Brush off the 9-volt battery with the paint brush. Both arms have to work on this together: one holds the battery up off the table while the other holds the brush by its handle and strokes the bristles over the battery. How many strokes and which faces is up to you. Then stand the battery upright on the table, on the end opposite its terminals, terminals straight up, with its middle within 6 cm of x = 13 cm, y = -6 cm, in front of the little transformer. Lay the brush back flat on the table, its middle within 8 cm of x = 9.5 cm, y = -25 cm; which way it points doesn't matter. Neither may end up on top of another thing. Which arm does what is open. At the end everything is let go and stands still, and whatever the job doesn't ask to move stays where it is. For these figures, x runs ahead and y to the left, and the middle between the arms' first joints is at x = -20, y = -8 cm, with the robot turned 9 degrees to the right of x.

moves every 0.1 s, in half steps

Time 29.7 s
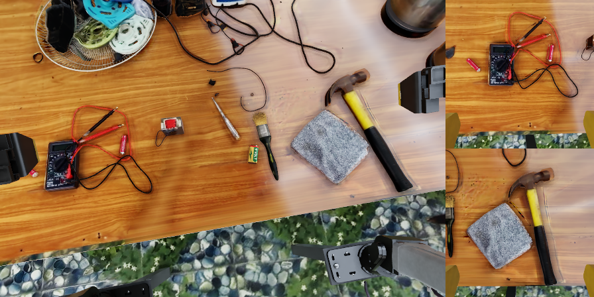C571 R586603311493588546599500516093 L413603283494589546599499514093

L526512503500500500495
L552524507500500500495
L574532509502498500492
L574524509508492502494
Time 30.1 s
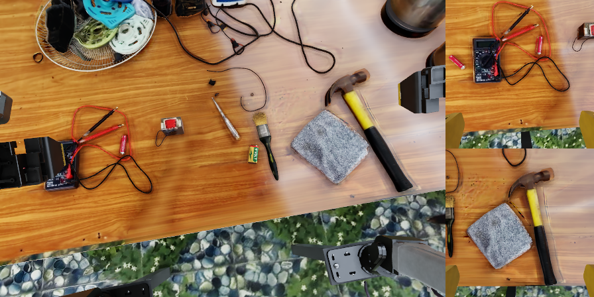C571 R586603311493588546599500516093 L423610284498591541600498509085

L569514512512486502500
L538502512514482503500
L538506514512482502495
L544512513512482502495
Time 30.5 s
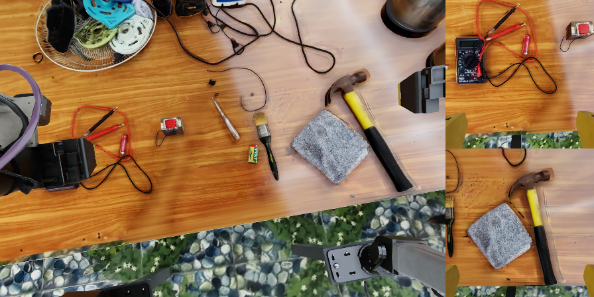C571 R586603311493588546599500516093 L433614285496591542599499510080

L563518513512486502500
L549510512512486500500
L544508515513484499495
L547512518513482499495
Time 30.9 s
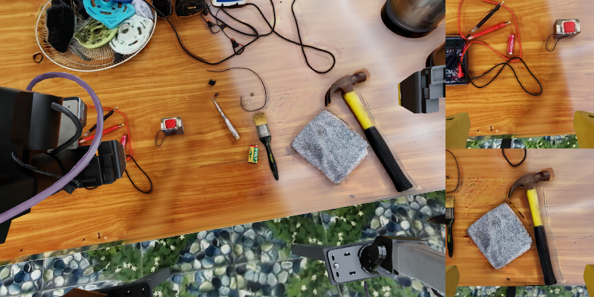C571 R586603311493588546599500516093 L443617286495590543599500511076

L562524517510484500500
L552522517508486500500
L549526520508484502494
L552528523508484502494
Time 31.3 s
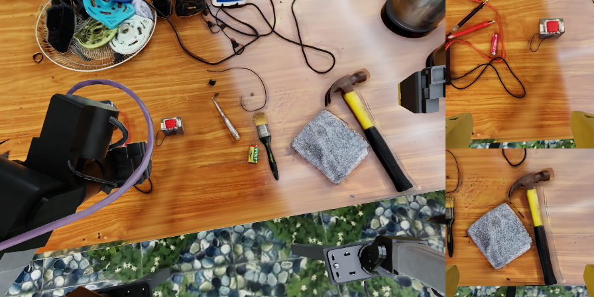C571 R586603311493588546599500516093 L454621287495589544599500512071

L565532524508486502500
L551526521506486501500
L551526521506486501495
L555526522508486502495
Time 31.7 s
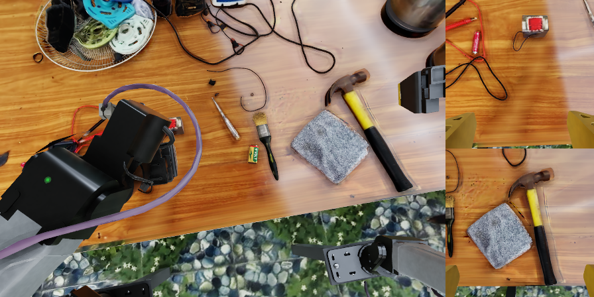C571 R586603311493588546599500516093 L464627288494590544599501513066

L567532522508486502500
L555522520508488500500
L552518523509486498494
L558514524511486498494
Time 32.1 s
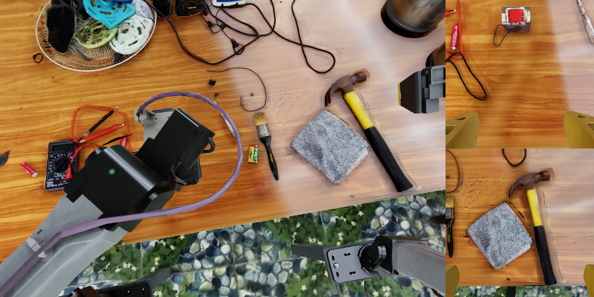C571 R586603311493588546599500516093 L474633289492590543599502515061

L572518527511488498500
L562510525511490498500
L560508525511490496495
L564508527513488499495
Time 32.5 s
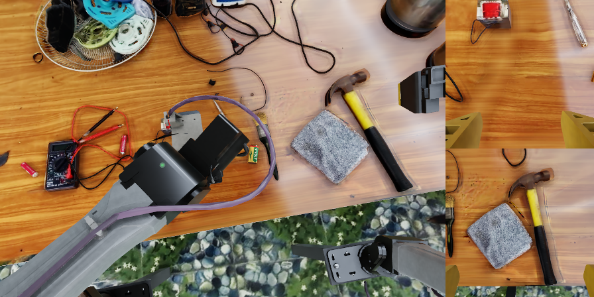C571 R586603311493588546599500516093 L484638290491590543599502515057

L578514528513490499500
L563514523511490498500
L559516522509490498495
L560514525511490498495
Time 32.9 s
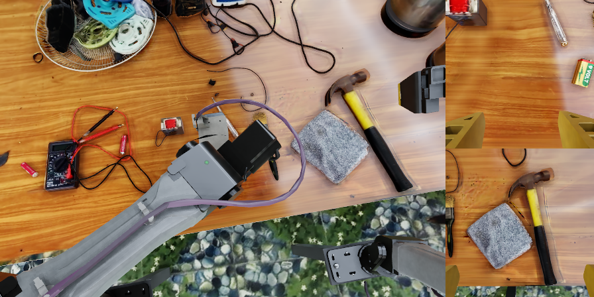C571 R586603311493588546599500516093 L496643293491589544599501517052

L576518526510490500500
L561516519508492502500
L562518517508492502494
L560518518508490502494
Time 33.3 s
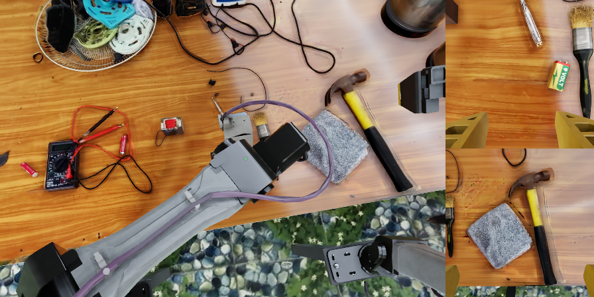C571 R586603311493588546599500516093 L508647295492589545598500518047

L569524522508490502500
L551524512505492505500
L547526510503492507495
L545522511503492507495
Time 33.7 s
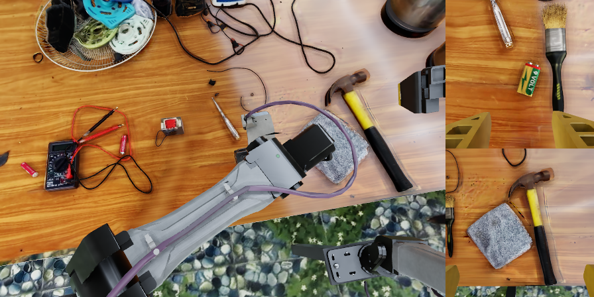C571 R586603311493588546599500516093 L518651297493588546598498519043

L545520511505492507500
L532524505502492511500
L513520499500494512500
L506516499500494512494
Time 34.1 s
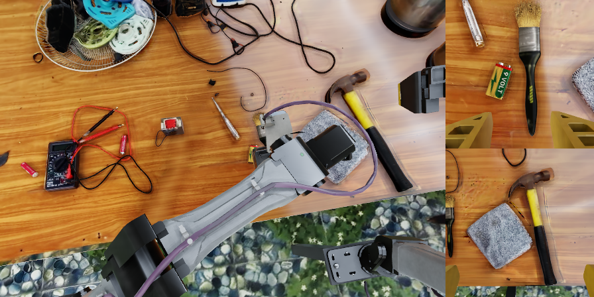C571 R586603311493588546599500516093 L528654299494588547598496520040

L502514500501494513495
L504514501501494513500
L502516498501494513500
L498516498500494512500
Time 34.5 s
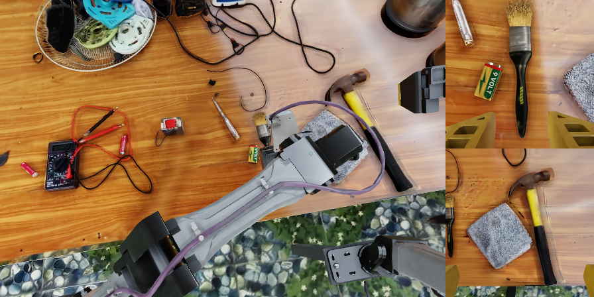C571 R586603311493588546599500516093 L532655300494588548598495521036

L496514497500496512500
L496514499500496512500
L495514497500496512500
L491514496500496512500
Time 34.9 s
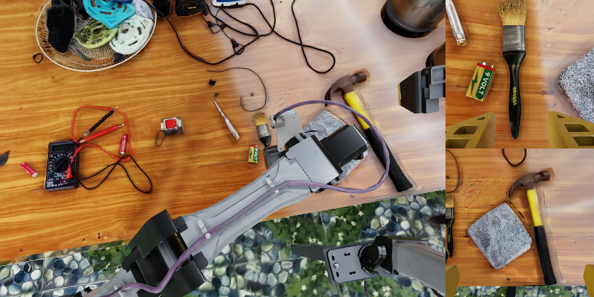C571 R586603311493588546599500516093 L534656300494588548598495521036

L487512495499496514500
L485510495500496512500
L484508497501496513500
L483510494501496513500
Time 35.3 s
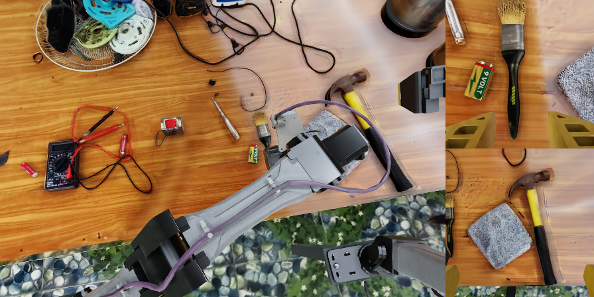C571 R586603311493588546599500516093 L534656300493588548598496522036

L483510494501496513500
L484510497500496510500
L488508498500498508500
L494502501
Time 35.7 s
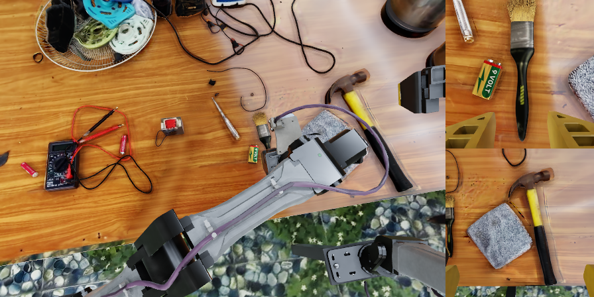C571 R586603311493588546599500516093 L532658299489587547597500523036

L498496502
L502496502
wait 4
L502518502
L503536507498504500500
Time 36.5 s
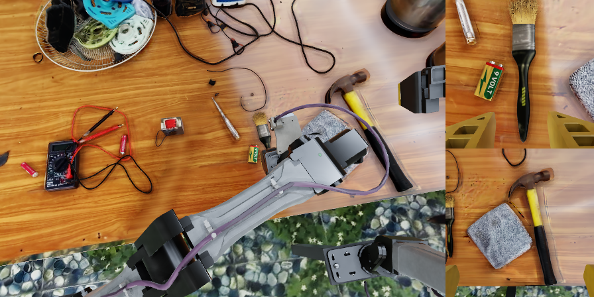C571 R586603311493588546599500516093 L532658300488587548597501523036

L502556509
L502572511498506500500
L508566512500506498500
L512556513501508496500
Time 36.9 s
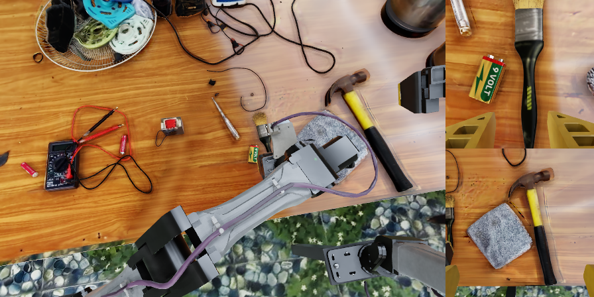C571 R586603311493588546599500516093 L531666299486587547597504522036

L514546513501506494500
L510540512501506496500
L508538512501506496500
L504534509
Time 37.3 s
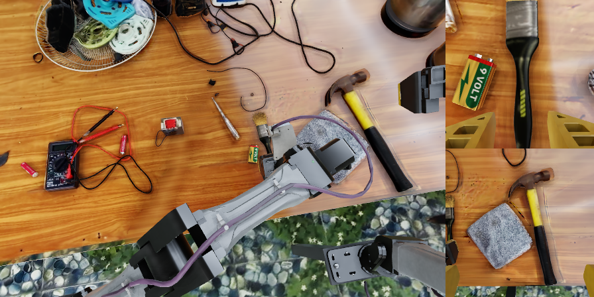C571 R586603311493588546599500516093 L532670300488587548598502521036

L502532509
L502532509
L500534508
L498532508
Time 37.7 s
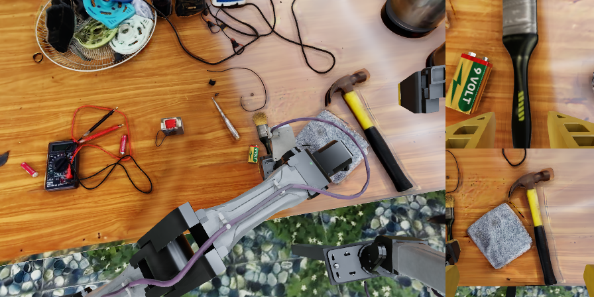C571 R586603311493588546599500516093 L532672300488587548598501521036

L498530508
L500526508
L498522508
L499522506
